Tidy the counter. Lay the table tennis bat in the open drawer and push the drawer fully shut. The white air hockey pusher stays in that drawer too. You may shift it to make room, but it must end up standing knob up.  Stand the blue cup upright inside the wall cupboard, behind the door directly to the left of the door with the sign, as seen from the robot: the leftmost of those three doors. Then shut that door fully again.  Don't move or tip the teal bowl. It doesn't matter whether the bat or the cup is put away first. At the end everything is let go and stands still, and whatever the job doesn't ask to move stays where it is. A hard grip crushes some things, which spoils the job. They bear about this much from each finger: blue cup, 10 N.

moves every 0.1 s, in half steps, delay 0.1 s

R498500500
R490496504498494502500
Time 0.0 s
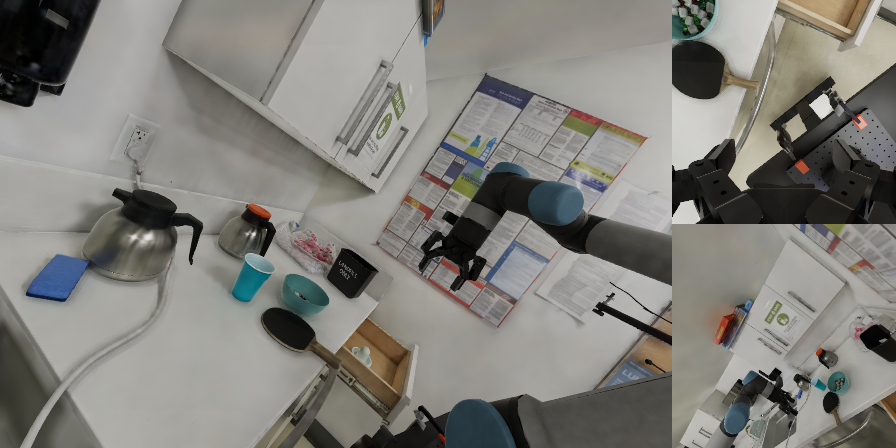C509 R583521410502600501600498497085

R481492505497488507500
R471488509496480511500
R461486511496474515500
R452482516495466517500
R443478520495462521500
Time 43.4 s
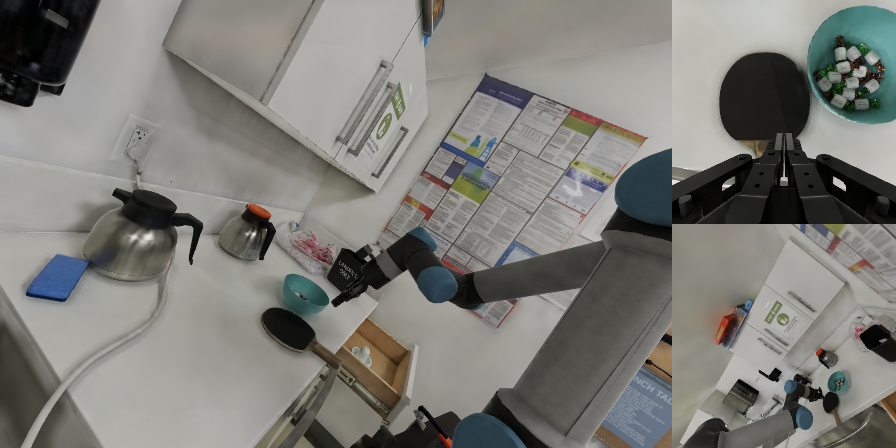C509 R549579427473596508529500596001

R559556443495498485499
R526522473497498494499
R507504493
hold
hold
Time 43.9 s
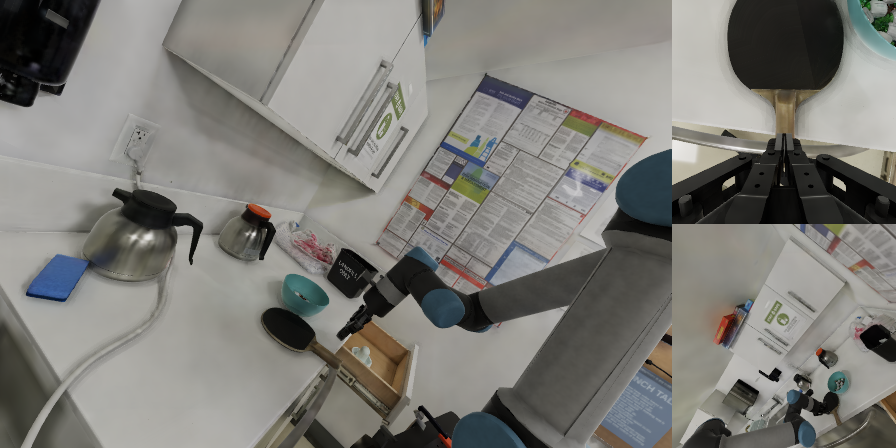C509 R556586419480598506528500596001

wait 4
R498512500500500500540
R494524501500500500540
R492534501500500500540
R490534500500500500540
R492534499500500500529
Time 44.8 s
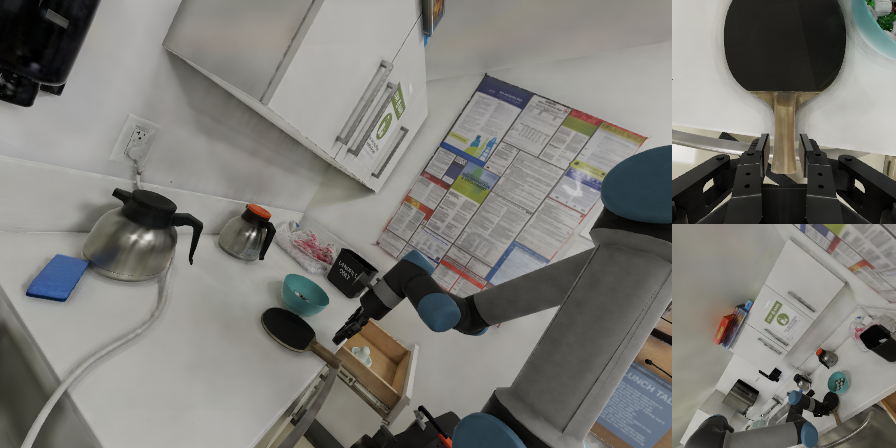C509 R555590420480598506528500596039

R491532497500500500517
R492532499498500498505
R492532499
R492534501
R492534501
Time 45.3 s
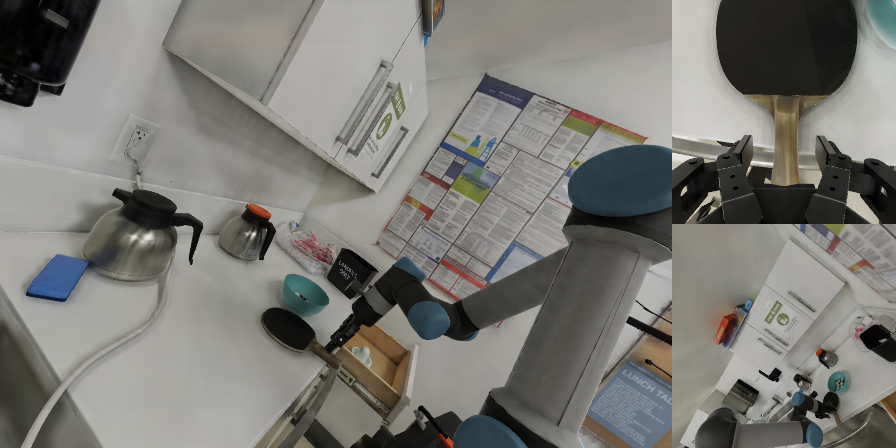C509 R554597420480598506528500596056

R492536499
R492532499
R494526499
R494520501
R496514501
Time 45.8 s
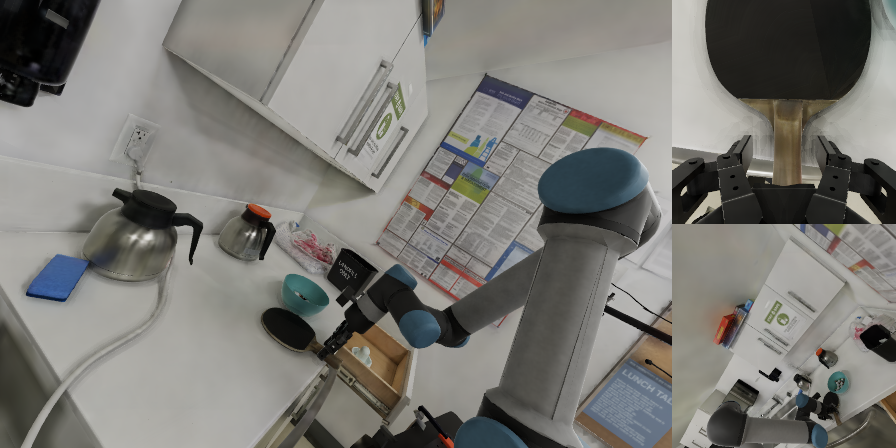C509 R552603420480598506528500596056

R496512501
R498504500500500500460
R498498500500500500460
R498496500500500500460
R498498500500500500461
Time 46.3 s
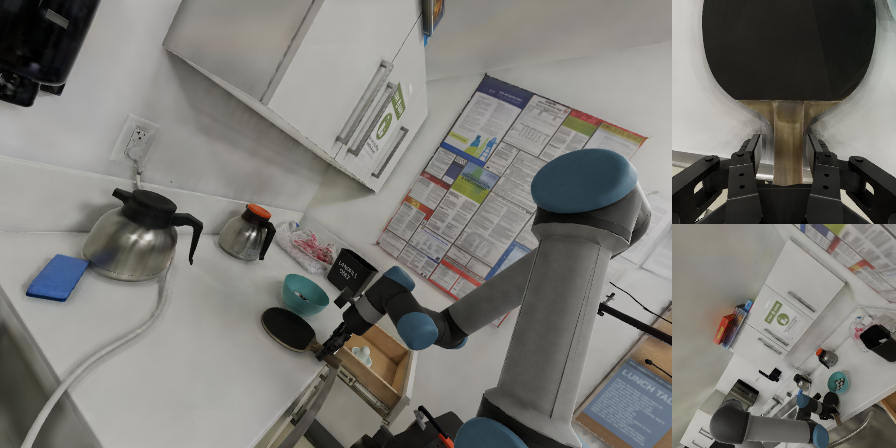C509 R552604420480598506528500596040

R498500502500500500461
R498500502500500500461
R499496492
R499492480
R498484474
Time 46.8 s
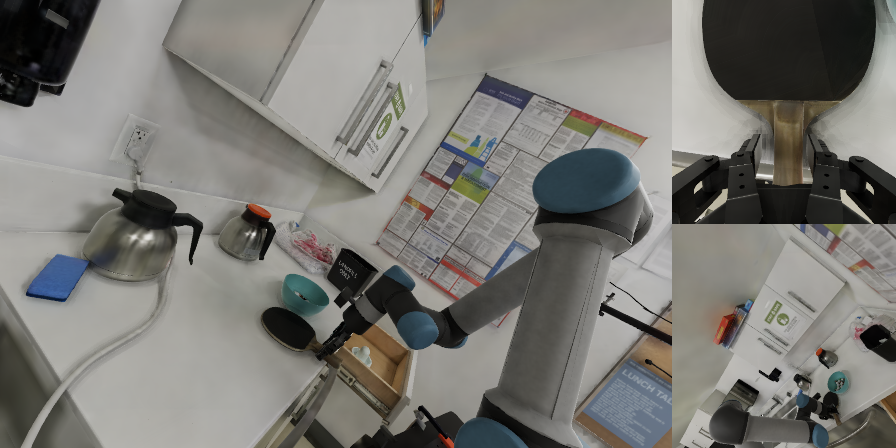C509 R552603419480598506528500596040

R498478476
R499478482
R500474486500500502490
R498472490
R499466492503500504490
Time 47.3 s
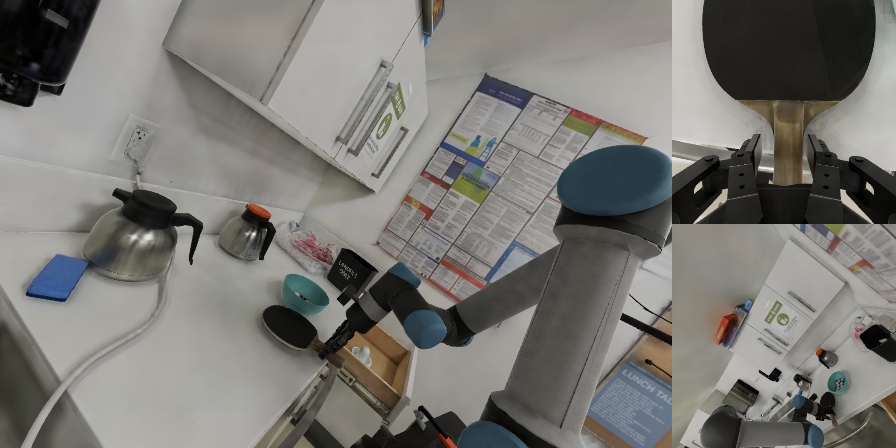C509 R551598415480598506528500596040

R499468492503500504490
R499478496
R500478498501500504490
R502474498
R500464498501500504490
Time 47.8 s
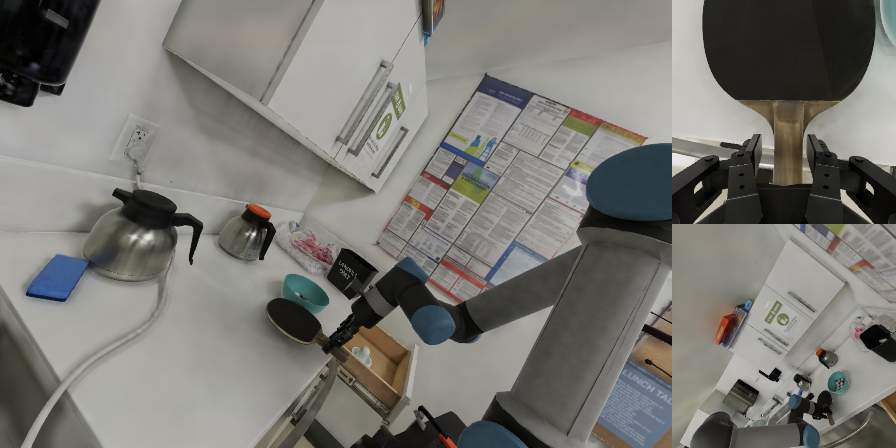C509 R551592414477597507528500596040

R500464500501500504490
R498464502
R500464502501500506490
R498464502
R500470502
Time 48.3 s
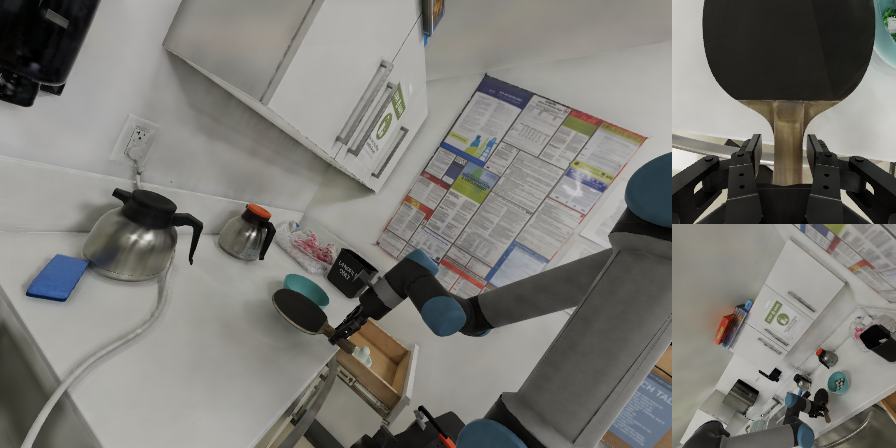C509 R551585414474596507528500596040

R498484502
R500494500
hold
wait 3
R510496509
R536488530500502502490
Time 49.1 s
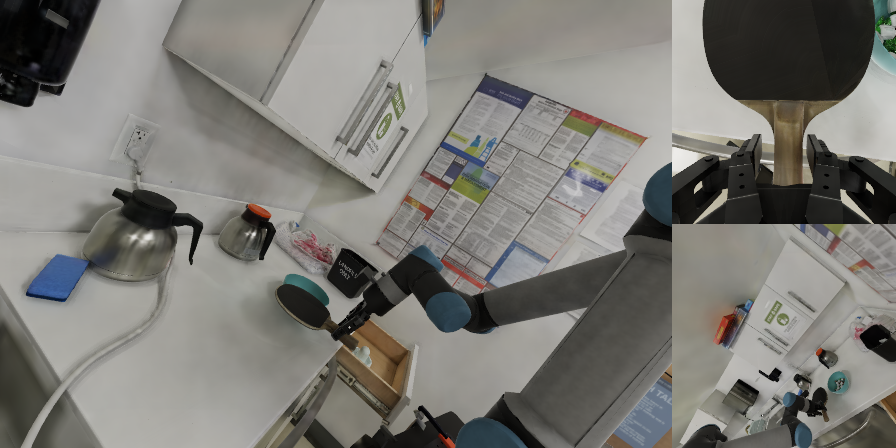C509 R551583414474596507528500596040

R573476557500506500490
R610466574500508500490
R635458576500508500490
R650456572500508502490
R648456558500508502490
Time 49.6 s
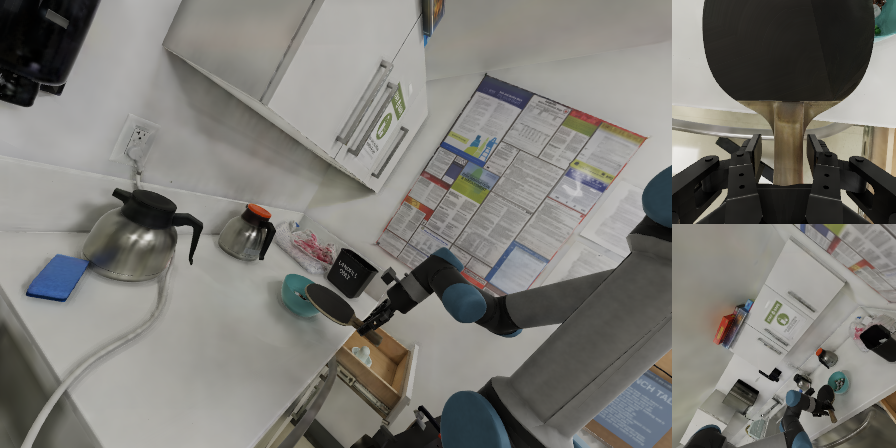C509 R575576429474596509533500594040

R635460542503508504490
R608468526503506504490
R569478514
R531492505
R508496501
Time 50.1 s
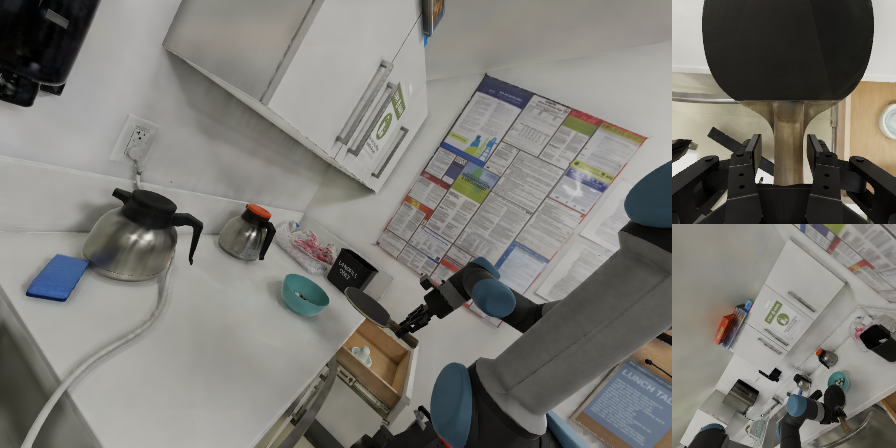C509 R597569435473596511537500593040

hold
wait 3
R504498511
R519496539500502498490
R542494582499500496490
R568496626
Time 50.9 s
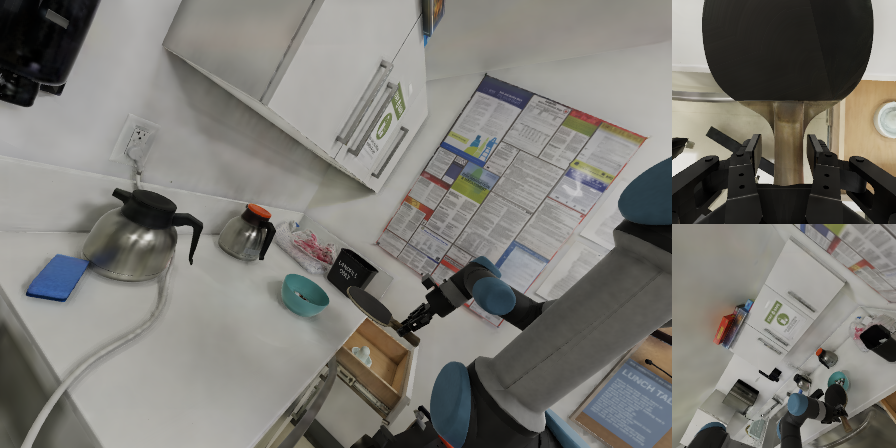C509 R600569441474596511537500593040

R592504661499498494490
R617518683499500492490
R639540693498500490490
R657564696499498492490
R666586689497498492490
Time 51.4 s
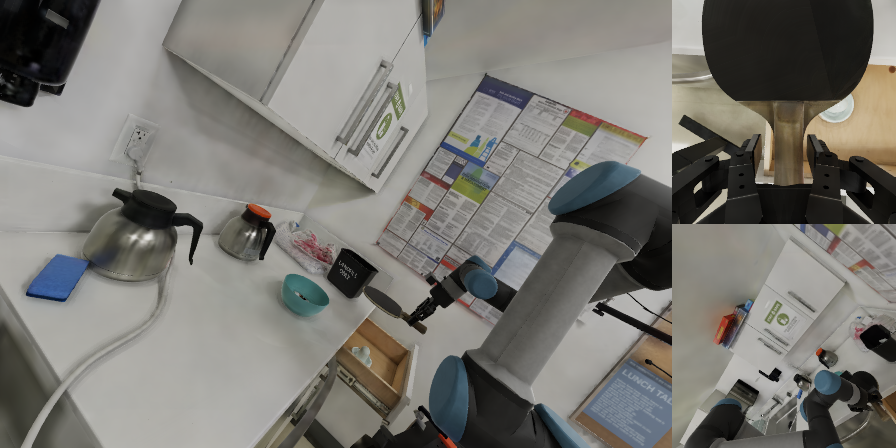C509 R626574481479597510536499593040

R671604671497498494490
R667616646495498495490
R654620618495498495490
R631612589495498495490
R600592560
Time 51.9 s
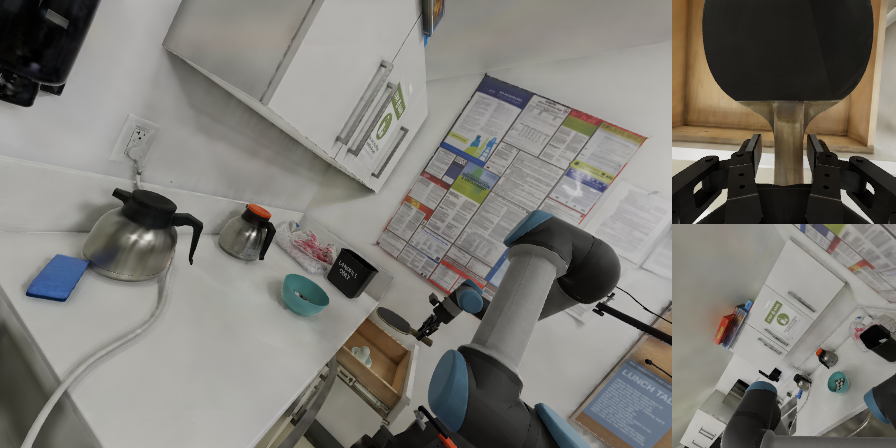C509 R662598513483598507535500594040

R563562534
R529530513
R509510503
R502504500
hold
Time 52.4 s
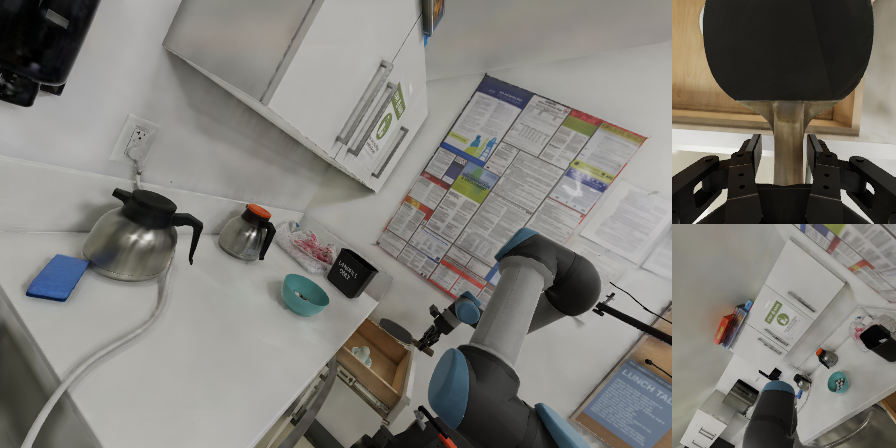C509 R670605517483598506534500594040

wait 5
R491506506496502489490
R483512509492504479490
R476516512489506473490
R476516512493502481490
R472514515496500487490
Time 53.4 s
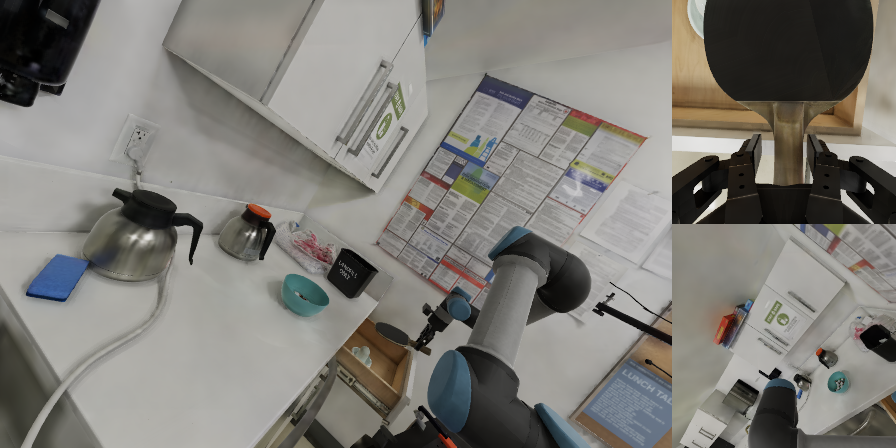C509 R667608519496600501537500593040

R472514515496498490490
R470514517497498492490
R472514517497498492490
R470514515497498492490
R472514515496498490490
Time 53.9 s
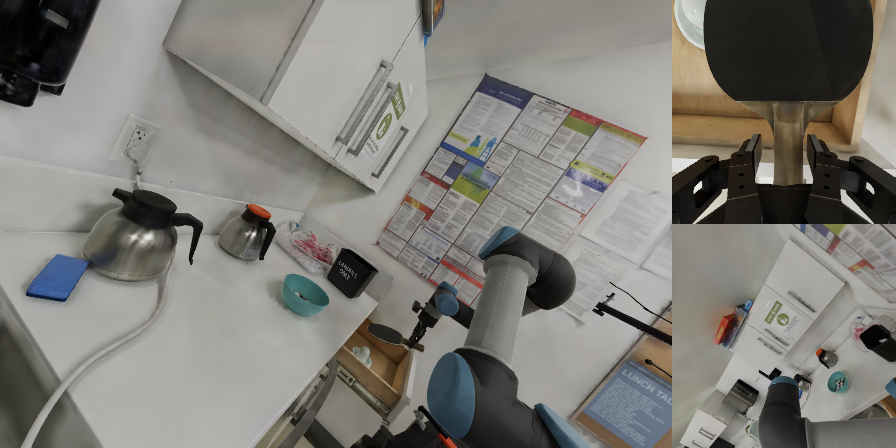C509 R661611523503600499536500593040

R479512510497498494490
R479512510
R477514510498496500490
R470516515
R470516515
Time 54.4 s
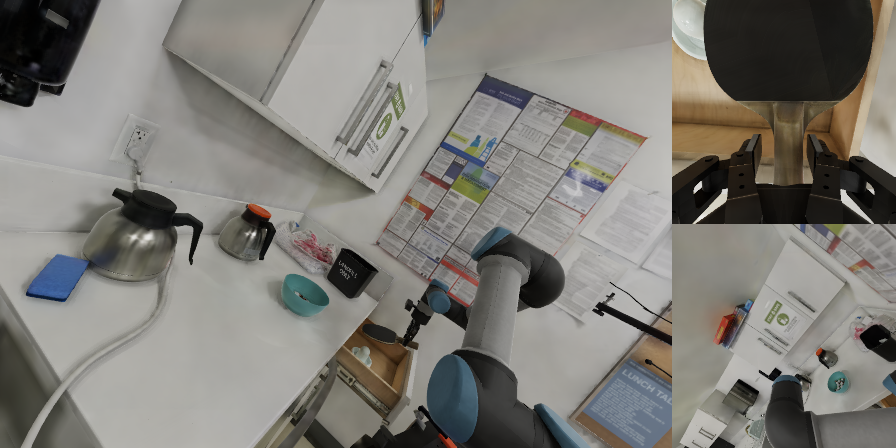C509 R657614525506600498533500594040

R470516515500496500490
R472516513
R472518513
R474514513500498500490
R474516513500496502490
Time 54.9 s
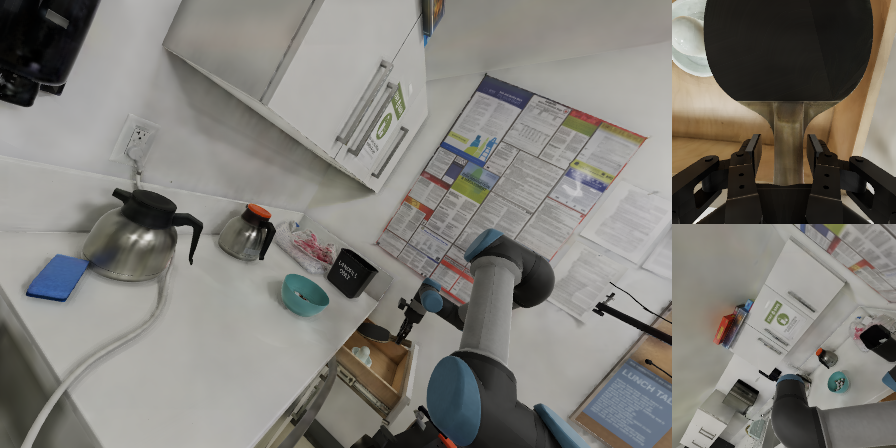C509 R651617529506600498532500595040

R474518513
R474522513501496506490
R474522513501498506490
R474520513501498506490
R472520513501498504490
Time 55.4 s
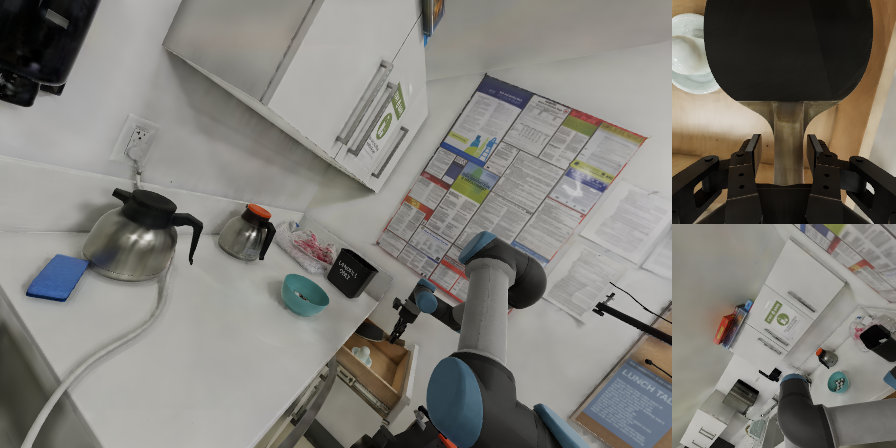C509 R646621531503600499530500596040

R472520513503496506490
R476520512503496506490
R477522510503498506490
R477524508501500508490
R475526506502500510490
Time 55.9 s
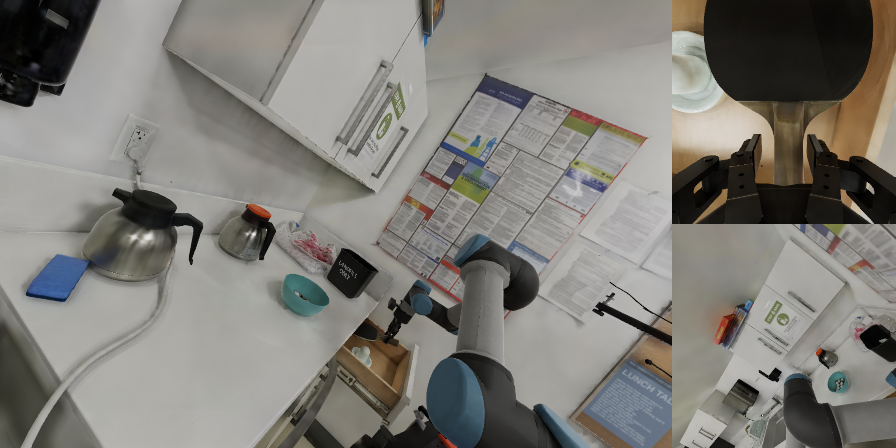C509 R641626534499600501528500596040

R475526506502500510490
R477528506504500510490
R479528508504502510490
R477528508504500510490
R481524505501500508490
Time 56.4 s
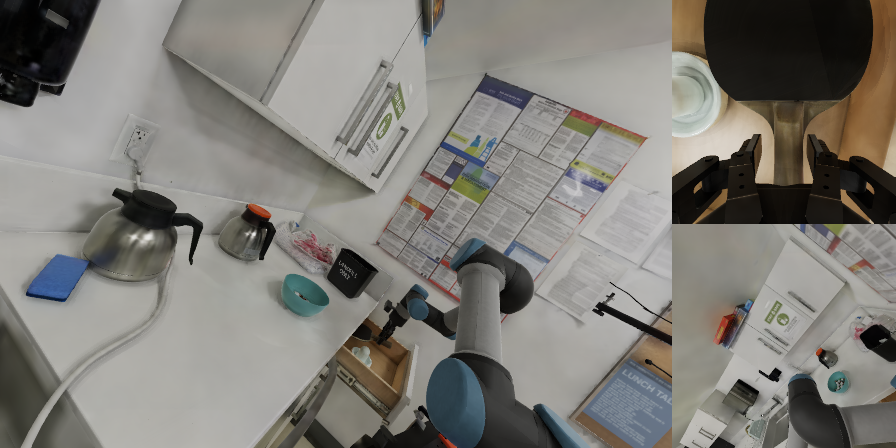C509 R637632536491600503529499596040

R484526501502502510490
R486528498502504512490
R486532498504504513490
R485534496504504511490
R485534496504504511490
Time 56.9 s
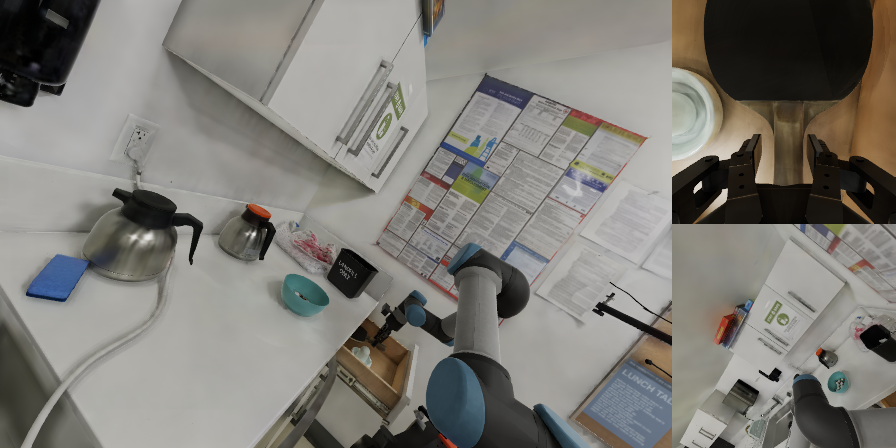C509 R634638536483598506530499595040

R485534494502506512490
R487530496502504512490
R493524495499502506490
R497518494
R499512496
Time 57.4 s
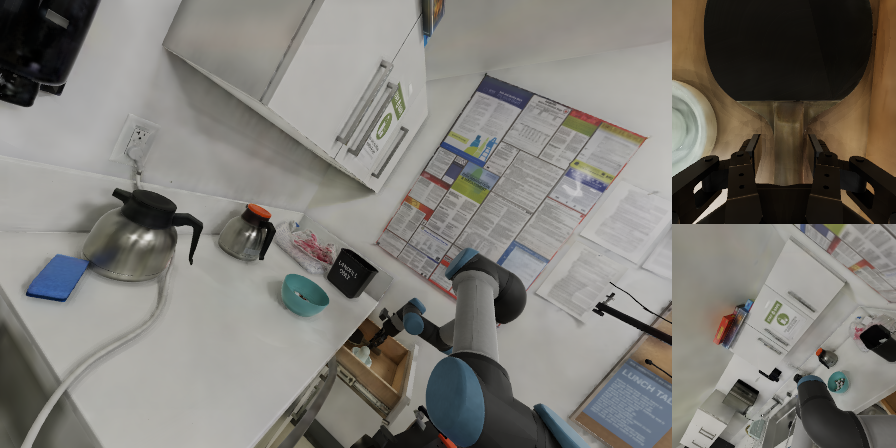C509 R632643536478597508533500595040

R497510496
R497506496500500502516
R497504496500500502516
R497502496500500502516
R498502498500500500510
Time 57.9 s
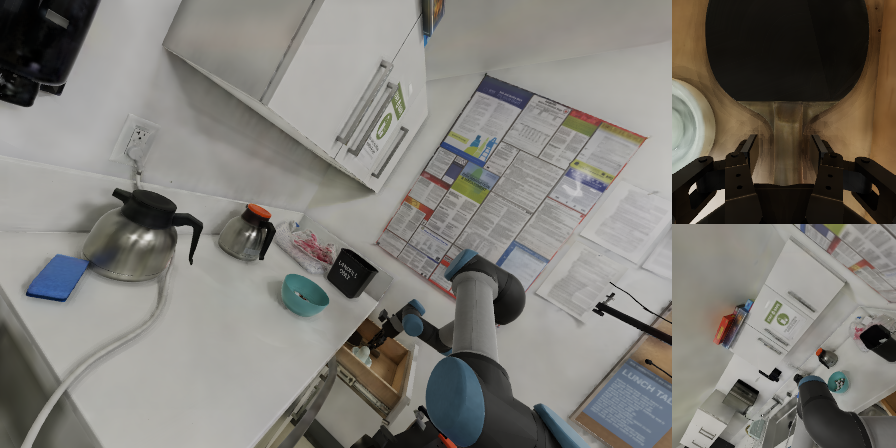C509 R632644536477597508533500595056

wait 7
R502488498
R504476497
R506466497
R508462501
R508470501
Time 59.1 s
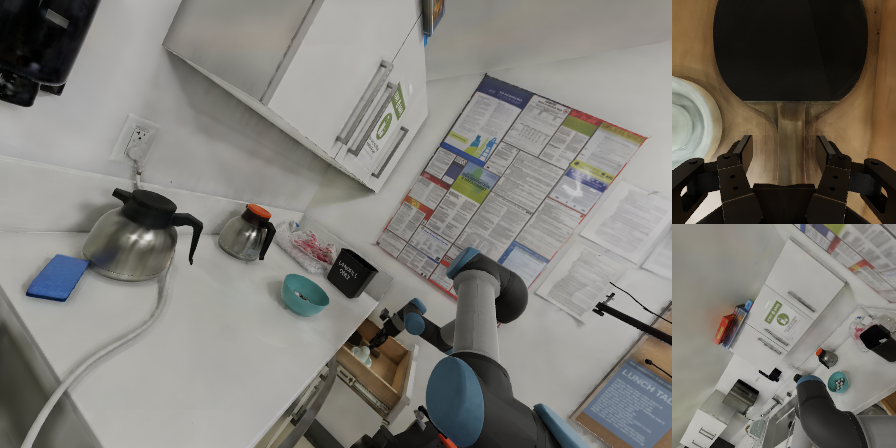C509 R632641535477597508533500595056

R507468503
R504466501
R505458503
R507456503
R507466503
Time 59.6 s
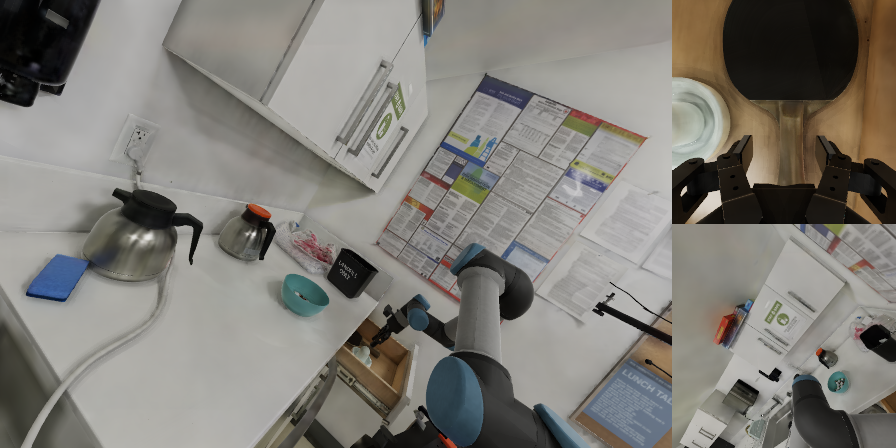C509 R633635535477597508533500595056

R505478503
R503490504
R503490504
R503490504
R503490504
R502494502
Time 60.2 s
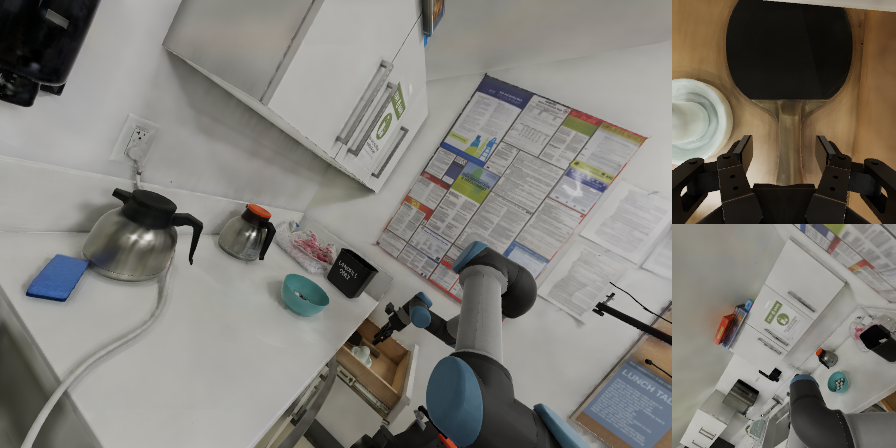C509 R633633535477597508533500595056

R502496502
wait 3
R523486490499500504500
R577452462500498512500
R639408421502494524500
R677376384506494534500
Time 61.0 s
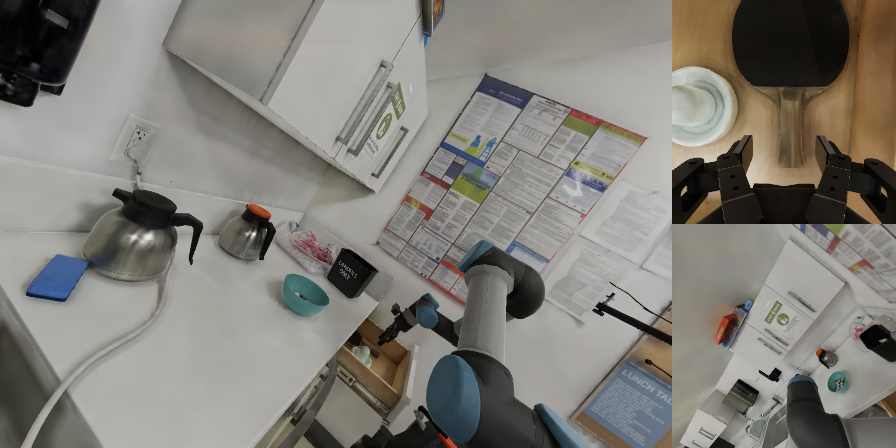C509 R645625529471595508531502595056

R674368365512496536500
R642382372516498532500
R590418408514500522500
R539462457506500509500
R508492488
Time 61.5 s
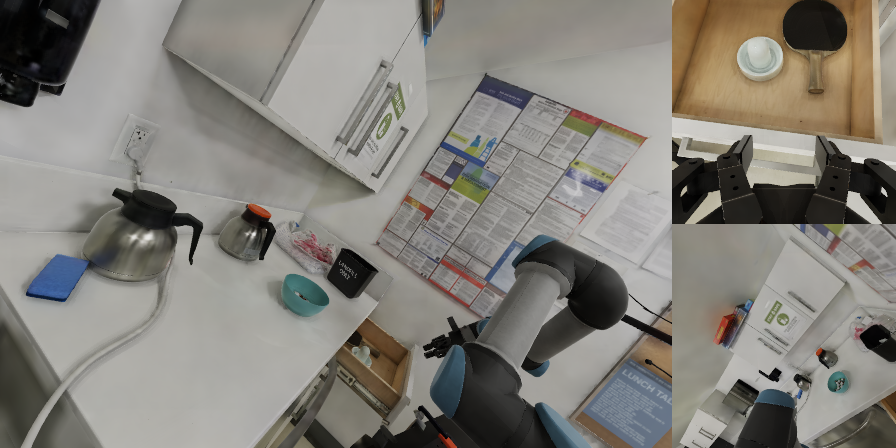C509 R673602506451586515529500596056

R500504498
R500504498
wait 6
R507530493500504500500
R527592477500514498500
R540644461499524496500
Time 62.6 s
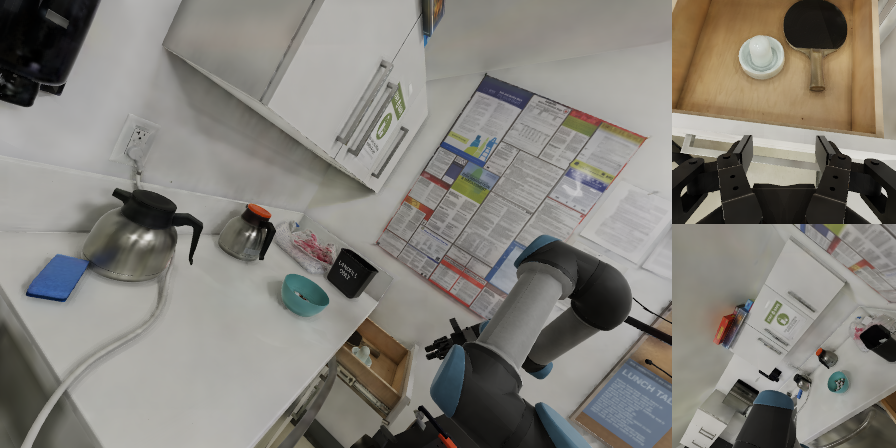C509 R674608505452586516532500595056

R538634459497522496500
R520572476498512498500
R507522493
hold
hold
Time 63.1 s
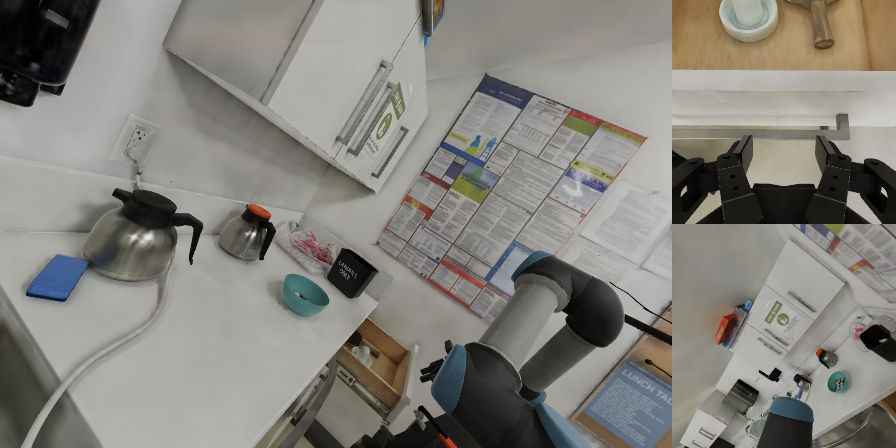C509 R679625500455587520541500591056

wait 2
R490504504500500502500
R479506510503500504500
R470510513503500506500
R470510513503500506500
R470510513
R470510515503500504500
R470510515503500506500
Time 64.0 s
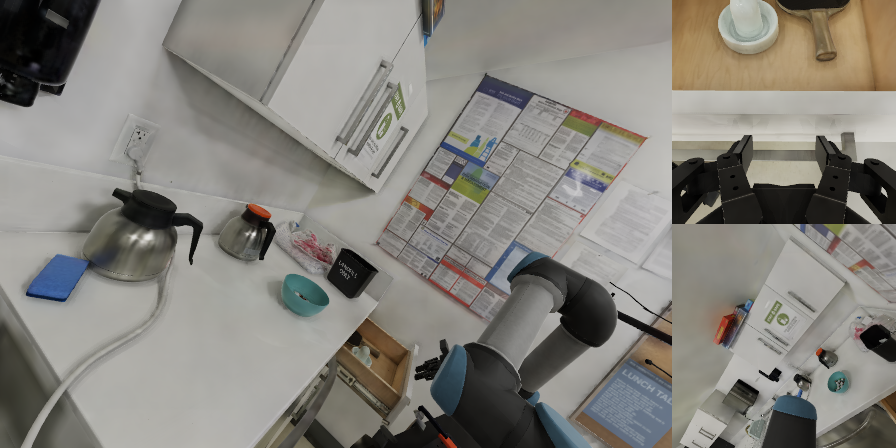C509 R672627502452585521541500591056

R476508512503500506500
R474504513
R472500515503500504500
R466500516503500506500
R466500516503500508500
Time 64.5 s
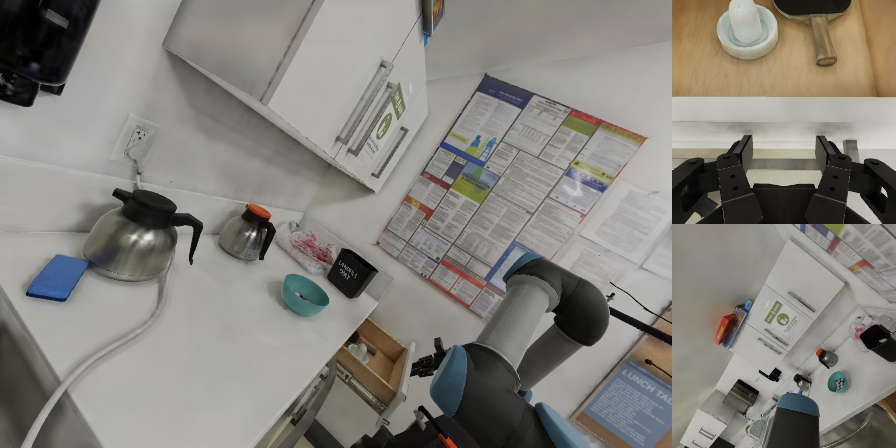C509 R667628505449583523541500591056

R466500516503500506500
R467500518503500506500
R467500518
R470500515503500506500
R470500513
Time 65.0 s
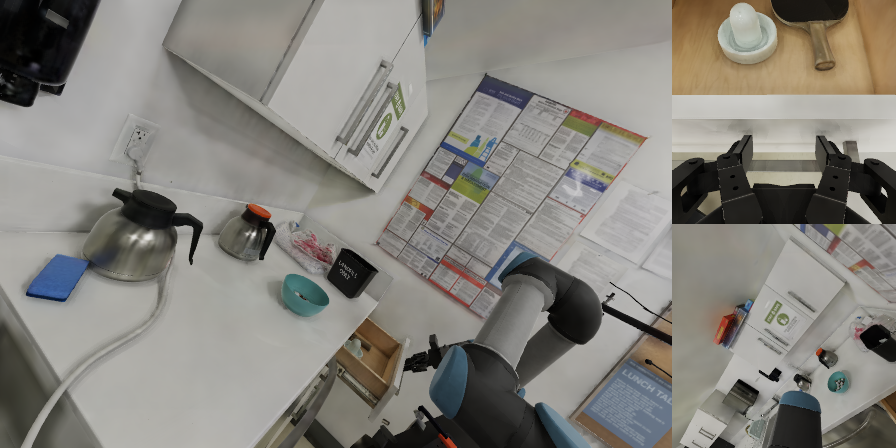C509 R660628508446581524541500591056

R470500515503500506500
R466500516503498506500
R466500516503498508500
R466500516503500506500
R466500516503500506500
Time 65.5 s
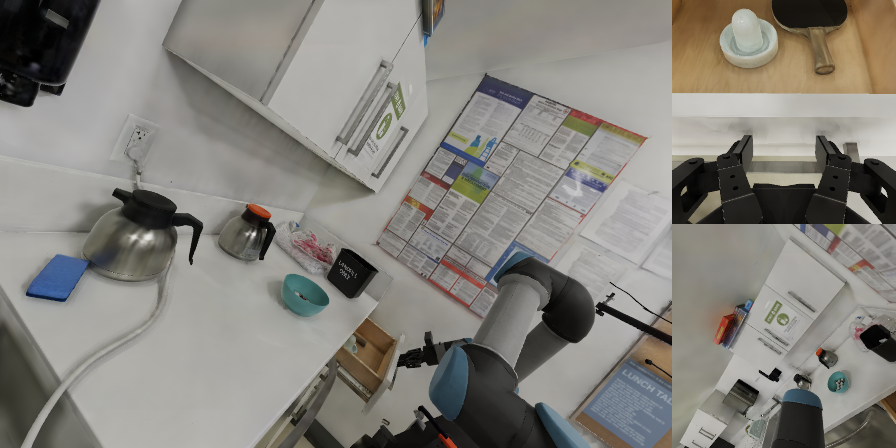C509 R653628511443578526541500591056

R466500516
R470500513503498506500
R470500513
R468498516503500506500
R464500516503500506500
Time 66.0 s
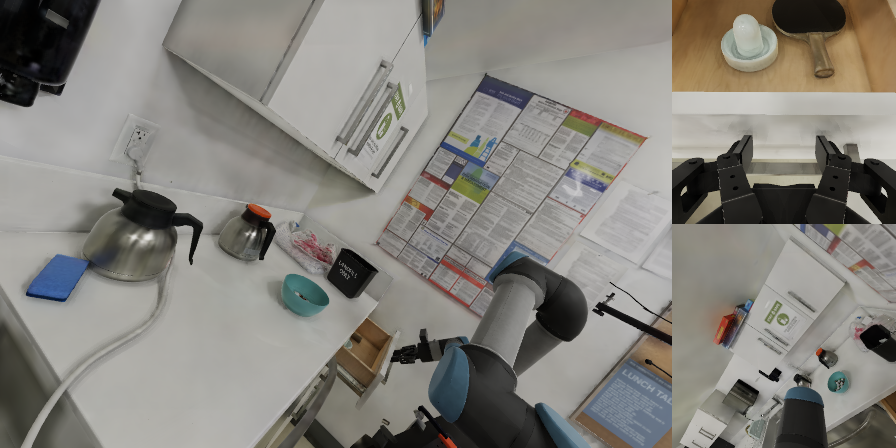C509 R647629514440576527541500591056

R464500516503500508500
R466500516503500506500
R467498518503500506500
R466498516
R470498515503500506500
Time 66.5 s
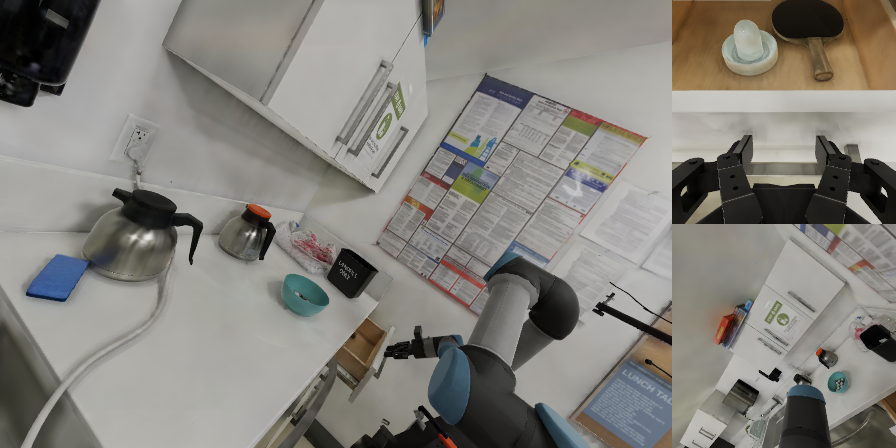C509 R640629517437572528541500591056

R470498515
R470500515503500506500
R466500516503498506500
R467500518503498508500
R467498518503498506500
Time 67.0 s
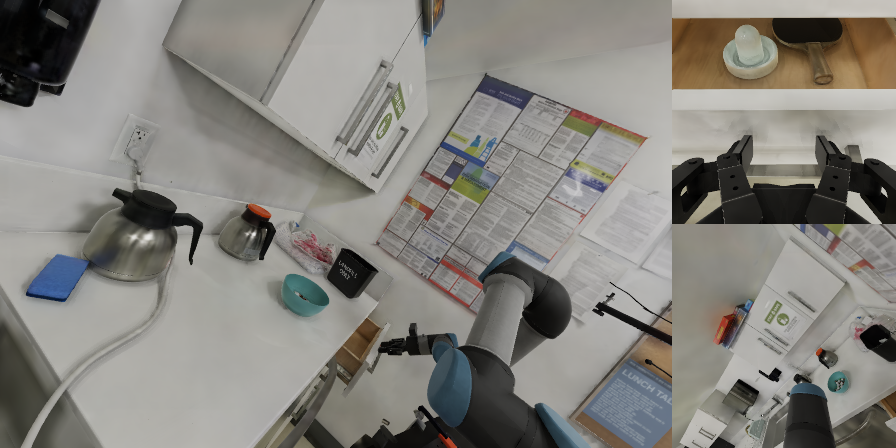C509 R633629520434569529541500591056

R467498518503500506500
R466498516
R470498515503500506500
R472498515
R470498515503500506500
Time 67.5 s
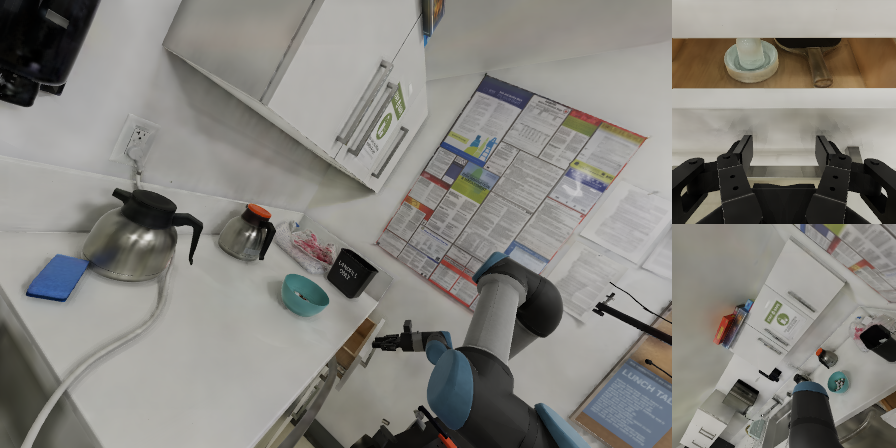C509 R627629522432566530541501591056

R466498516503500506500
R466498516505500505500
R467498518503500506500
R467498518503500506500
R466500516
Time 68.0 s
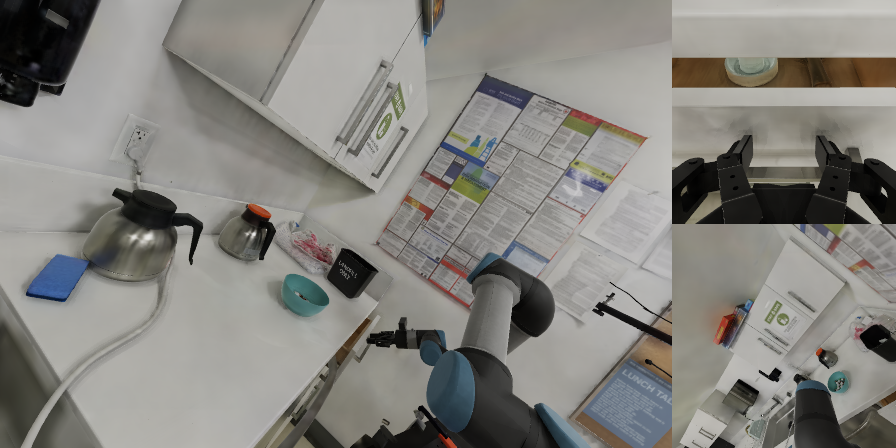C509 R620629526429563532542501591056

R470498513503498504500
R472498513
R476498512
R476498512
R480498512
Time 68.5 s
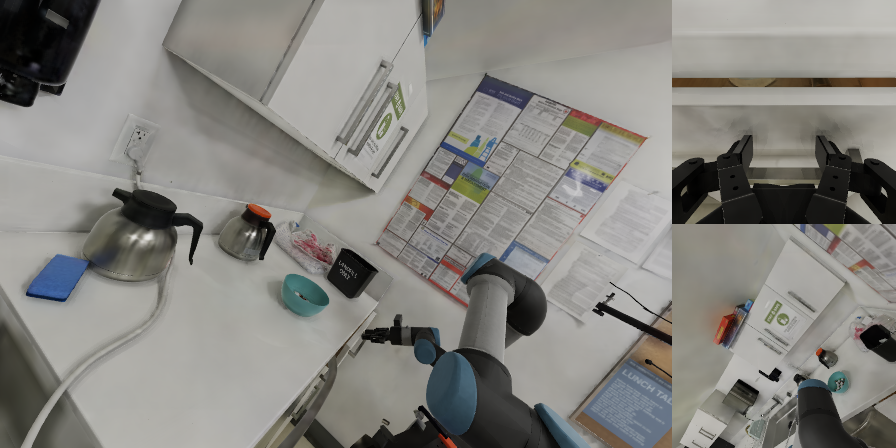C509 R615629528428562532541501591056

R479498510
R483498509
R483498509
R485498509
R485498509
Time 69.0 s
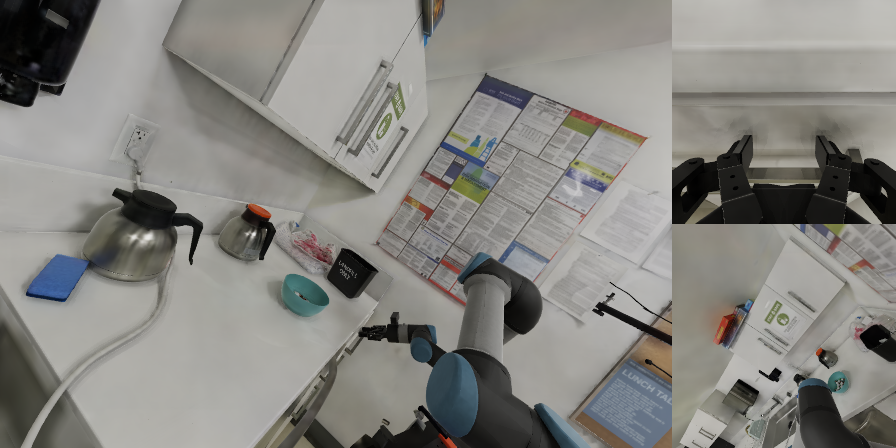C509 R611629530428562532541501591056

R487498506
R489498506
R491498506
R491500506
R491500506
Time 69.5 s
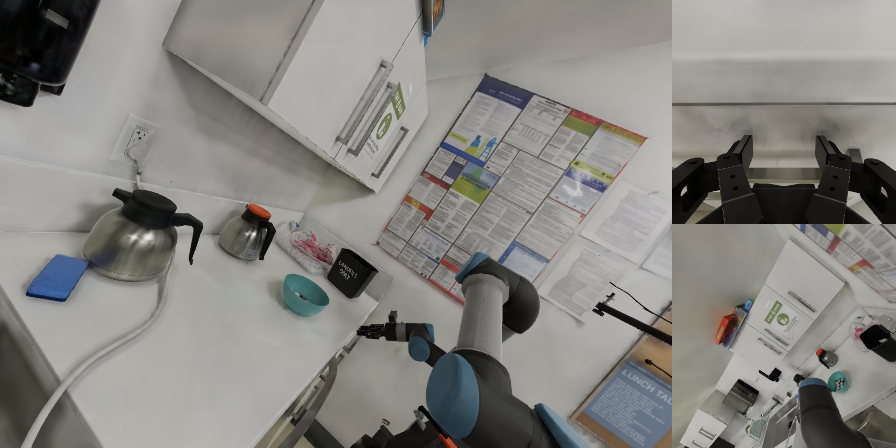C509 R609629530428562532541501591056

R491498506
R491498506
R493498505
R493498505
R493498505
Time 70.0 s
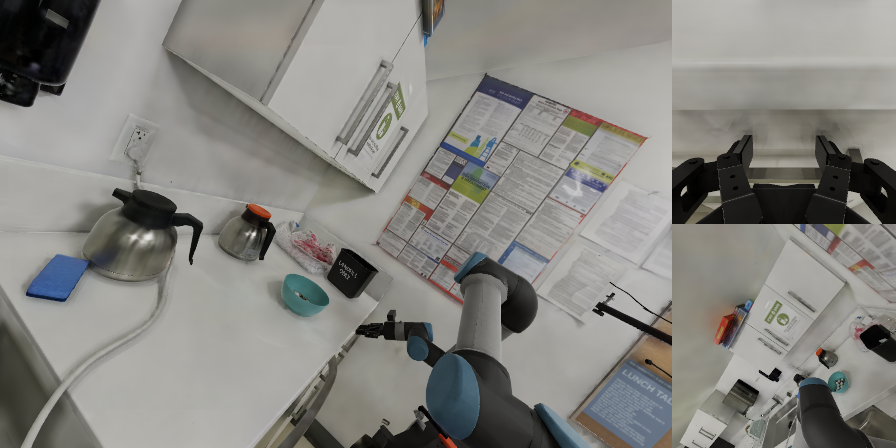C509 R608629531428562532541501591056

R493498505
R493498505
R493498505
R493498505
R493498505
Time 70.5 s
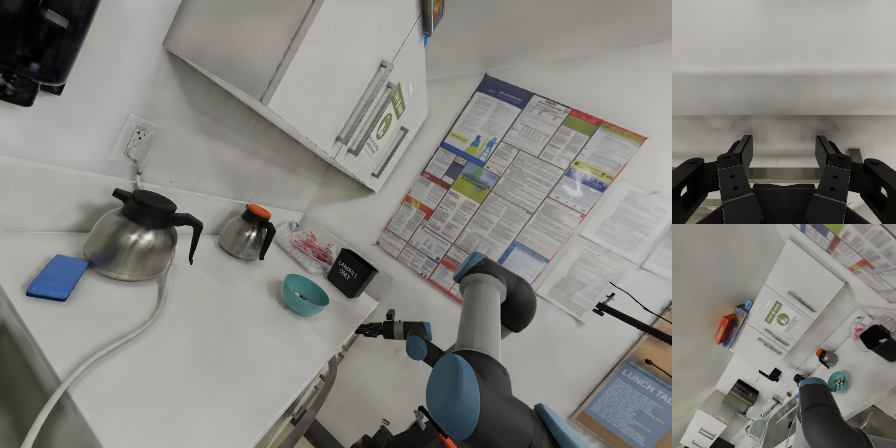C509 R607629532428562532541501591056

R493498505
R495498505
R496498503
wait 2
R527476493
R590424470
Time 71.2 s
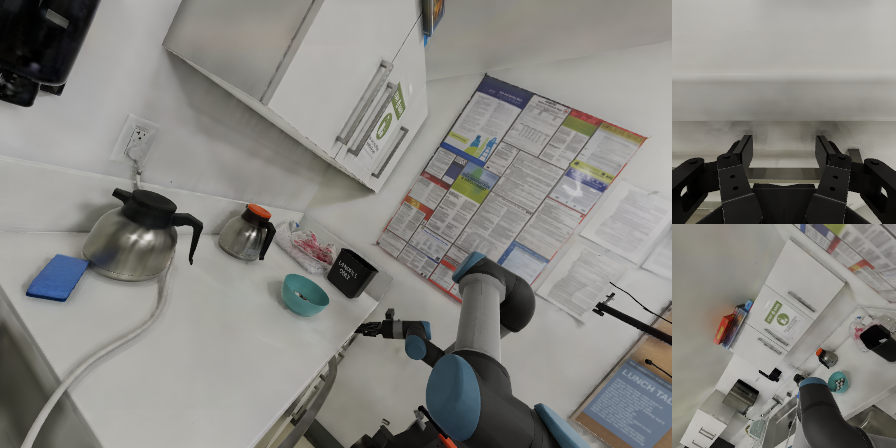C509 R607629532428562532541501591056

R642378441
R631382437
R571432464
R520476488
R502494500
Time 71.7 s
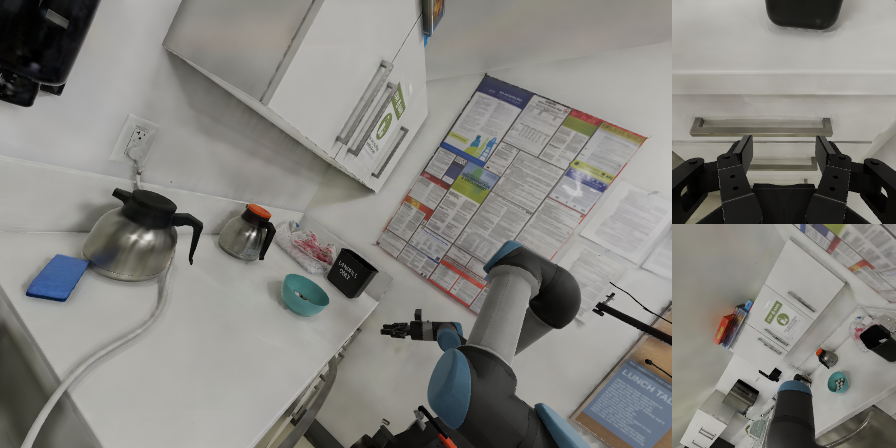C509 R627611523428562532541500591056

R502496500
R502496500
R502496500
R502496500
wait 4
R492508503
R483516507
R477522510
R475524510
R475526510
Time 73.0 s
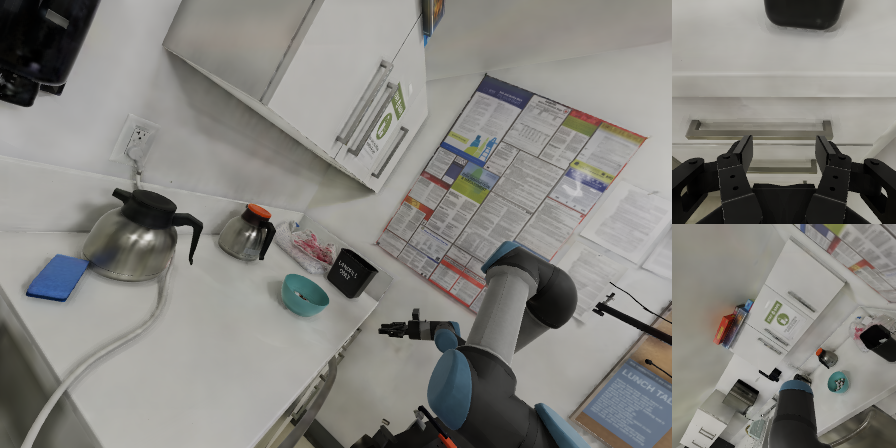C509 R625613524428562532541500591056

R473528511
R479522508
R479522508
R477524508
R473528511
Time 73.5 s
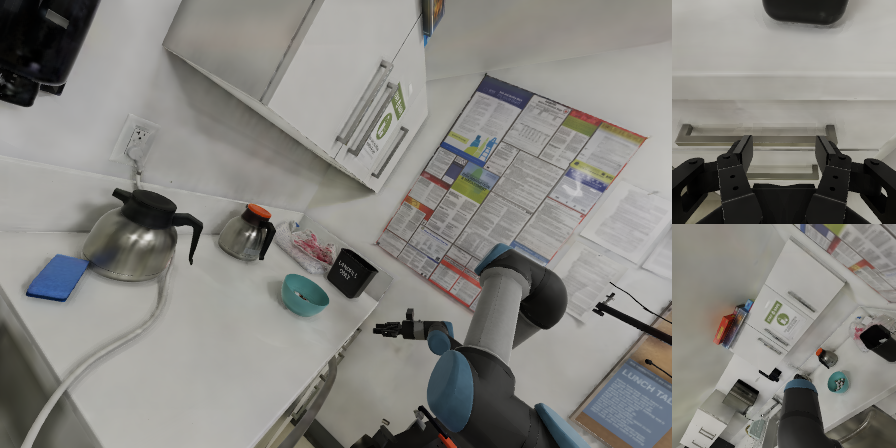C509 R620617526428562532541500591056

R473528511
R473528511
R473528509
R477524506
R481524505
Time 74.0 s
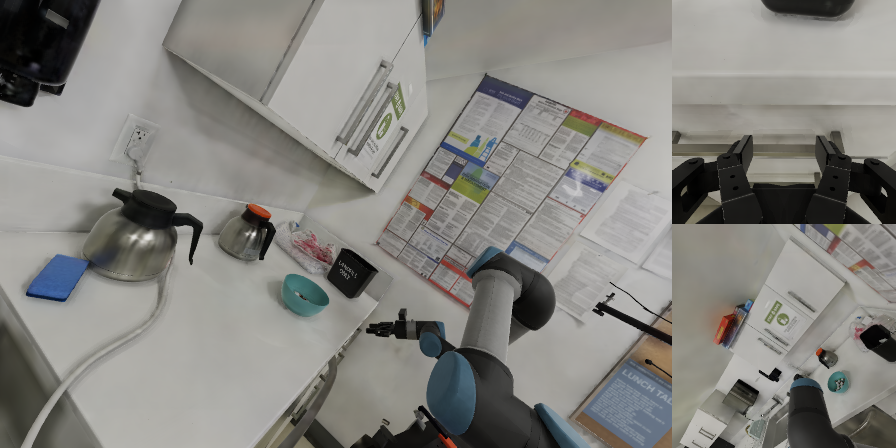C509 R615621528428562532541500591056

R481522507
R481524507
R481522505
R483522505
R485520505
